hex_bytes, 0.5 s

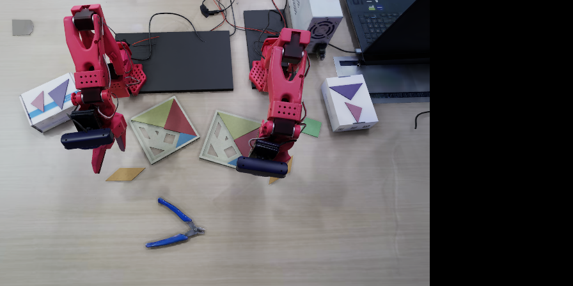R -212 577 187, 3 94 -34, 45 29 84, 72. L 110 574 158, -1 99 -15, 58 -12 -81, 43. Camera 622, 1 94 34, 100 -1 0

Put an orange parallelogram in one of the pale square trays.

84C7A48208917DD8E75E29A09218E7949930927A07
